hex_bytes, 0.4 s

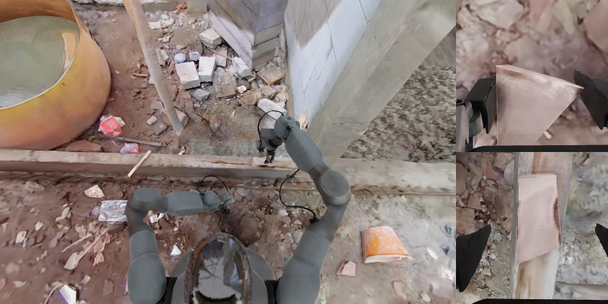R 206 1186 546, -18 98 -2, -5 1 100, 92. L 16 1472 337, 31 94 15, 40 1 -92, 64. Camera 1577, 1 90 43, 100 -1 0

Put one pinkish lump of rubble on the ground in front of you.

8027FE8018007F980100080581E8307FE7FD7FDC09
